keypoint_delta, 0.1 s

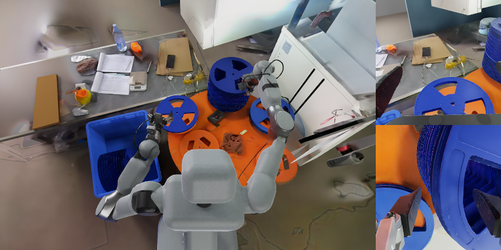R 360 1196 879, -9 96 28, -30 -29 91, 62. L -156 1093 676, 15 26 95, 99 0 -16, 100. Camera 1463, -1 89 46, 100 1 0

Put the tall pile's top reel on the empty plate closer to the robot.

R500512502488488534512512462
